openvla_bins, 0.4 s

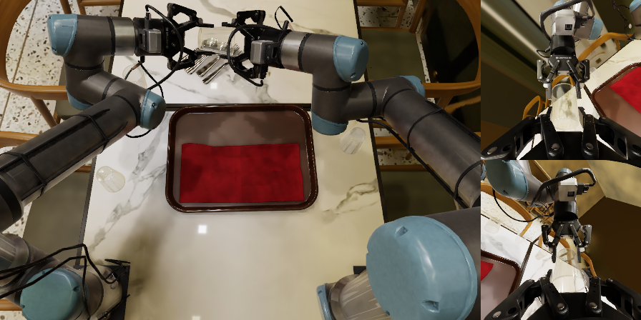R -33 -275 781, -77 -31 56, 6 -91 -42, 65. L -75 -280 784, 86 -15 49, -9 90 42, 54. Camera 978, 0 -35 -94

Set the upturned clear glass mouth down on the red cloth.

139 126 119 128 128 128 255 118 124 120 128 128 128 42
